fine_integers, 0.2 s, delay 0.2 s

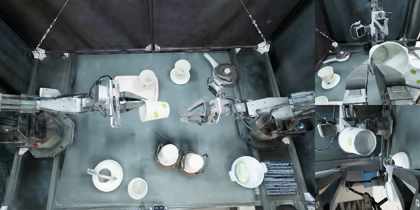R -8 -89 252, -1 99 -14, -3 -14 -99, 61. L 42 39 273, 5 -100 -5, -100 -5 -4, 1. Camera -175 9 838, 34 -2 -94, -4 -100 1
-822,-8899,25181,-17102,222,330,6070,4212,3886,27272,12703,-12463,12497,90

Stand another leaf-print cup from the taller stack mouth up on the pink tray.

-2471,-6471,23371,-22865,27,523,6100,12442,7309,20974,19718,-14674,9600,0
